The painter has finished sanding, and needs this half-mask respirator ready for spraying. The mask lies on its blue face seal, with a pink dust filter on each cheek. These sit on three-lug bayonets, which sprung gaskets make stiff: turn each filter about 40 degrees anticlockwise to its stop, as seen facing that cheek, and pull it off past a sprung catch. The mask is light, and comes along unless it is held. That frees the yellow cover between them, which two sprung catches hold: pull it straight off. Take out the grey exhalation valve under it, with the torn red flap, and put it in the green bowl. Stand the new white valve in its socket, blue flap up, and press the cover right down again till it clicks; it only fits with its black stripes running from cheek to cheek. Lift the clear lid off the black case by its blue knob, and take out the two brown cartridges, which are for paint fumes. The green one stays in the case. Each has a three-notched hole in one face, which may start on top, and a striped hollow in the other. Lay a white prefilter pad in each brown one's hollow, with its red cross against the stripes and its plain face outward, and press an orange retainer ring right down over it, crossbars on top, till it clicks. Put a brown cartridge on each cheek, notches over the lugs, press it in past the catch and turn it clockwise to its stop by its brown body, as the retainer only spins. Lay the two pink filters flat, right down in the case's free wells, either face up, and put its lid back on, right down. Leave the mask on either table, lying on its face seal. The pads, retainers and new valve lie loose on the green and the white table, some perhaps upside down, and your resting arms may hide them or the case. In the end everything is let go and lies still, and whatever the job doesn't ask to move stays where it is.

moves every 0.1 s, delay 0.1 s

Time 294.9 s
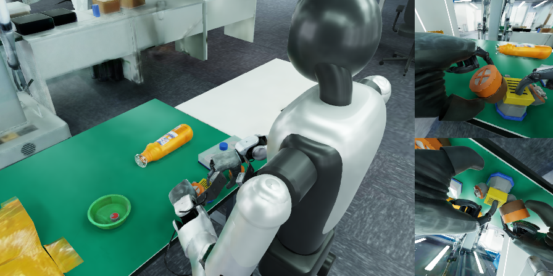C535 R516701465469592476408464482068e608666490 L496700454529581551570518431058e508667355

R502503501 L500503498504514508500
R502503501 L500503498504513507500
R502503501 L500503499504513507500
R502503501 L500503499504513508500
R502503501 L500503499504513508500
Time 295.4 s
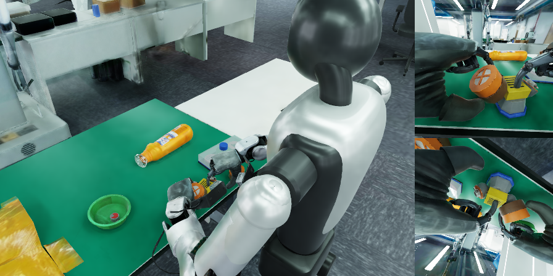C535 R516701465469592476408464482068e608666490 L495700454530580552548534419058e501665358

R502503501 L499503499504513508500
R502503501 L499503499504513508500
R502503501 L499503499504512507500
R502503501 L500503499501507504500e487492506
R502503502 L501502499499503502500e490495501
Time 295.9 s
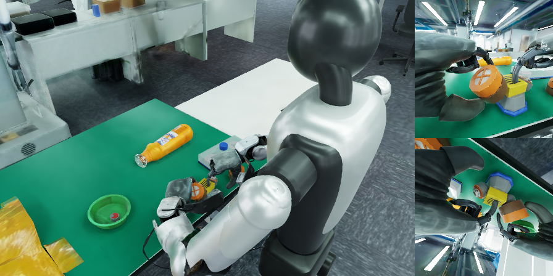C535 R516701465469592476408464482068e608666490 L495700454532579552528545415058e496662362

R502503502 L501502498
R502503502 L501502498
R502503502 L501502498
R502503502 L501502498
R502503502 L501502498
R502503502 L501502498
R502503502 L501502498
R502503502 L501502498
R502503502 L501502498
R502503502 L501502499
R502503502 L501502499
R502503502 L501502499501503502514
R502504502 L500503499502506503514
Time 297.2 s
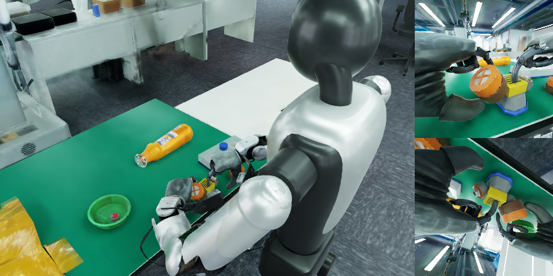C535 R516701465469592476408464482068e608666490 L495700454531580551524546414061e494660363

R502504503 L500502499501504502515
R502503502 L499499502501500500510
R502503502 L499499501500499500505e490494499
R502503502 L499499501e489493499
R502497502 L496494498
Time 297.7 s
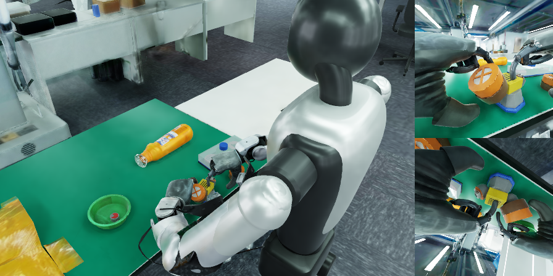C535 R516701465469592476408464482068e608666490 L495701453532580551520547414073e491659363

R501492502e501496509 L494489496
R501487502e501495510 L490487494
R499483502 L489486494
R498483501 L490486494e482489488
R498483501 L490486494e481488489
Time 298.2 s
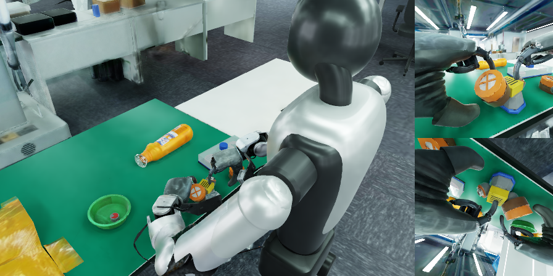C535 R517697465471593477407467482068e609665493 L494696450533580550519546413073e488657359

R498482501 L488486494
R498484501 L490488496
R498490502 L493493498
R498494502 L494496501
R498496501 L495497502
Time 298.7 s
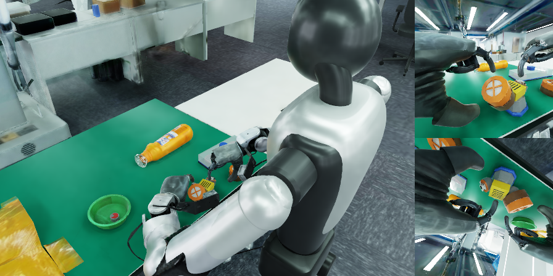C535 R517693465471593477408467482068e609664494 L492693448532581550518546413073e483655355

R498496501 L496497502
R498496501 L496497501
R498496501 L496497501
R499497500 L497498501
R500498500 L499499501
hold
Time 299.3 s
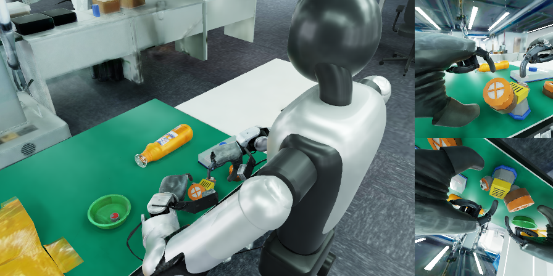C535 R517692465470593477408466482068e609664494 L491692449531580551520547414073e483654355

hold
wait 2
R502501506501503497500e502499502
R509505523503509491500e509499506
R519509542505516486500e518498511
R530511553508521482500e524496513
